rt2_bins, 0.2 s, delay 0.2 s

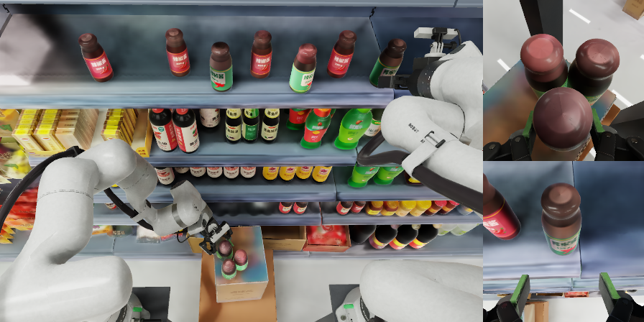R 490 -395 411, 71 0 -70, 0 -100 0, 81. L 278 62 -315, -51 -50 -70, -71 70 1, 58. Camera -119 24 1025, 52 -2 -85, -1 -100 2

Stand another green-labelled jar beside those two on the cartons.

0 146 128 127 128 128 128 15 126 126 127 128 128 127 136
